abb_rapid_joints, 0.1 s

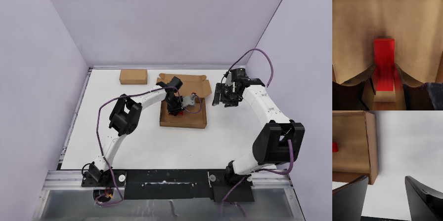R joints 0 91 75 -49 -5 6, 349 -279 155, 42 9 -90, -8 -99 -14, 59. L joints -40 138 112 -45 24 49, 374 -56 20, -3 -49 -87, -100 5 1, 28. Camera -108 13 853, 51 -1 -86, 0 -100 1
T_ROB_R: MoveAbsJ [0.0,91.0,75.1,-48.7,-5.4,6.3], vmax, fine, tool0;
T_ROB_R: g_MoveTo 59.5;
T_ROB_L: MoveAbsJ [-40.0,138.1,112.0,-45.2,24.1,49.4], vmax, fine, tool0;
T_ROB_L: g_MoveTo 27.6;

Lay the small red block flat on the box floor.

T_ROB_R: g_MoveTo 60.1;
T_ROB_L: g_MoveTo 53.6;
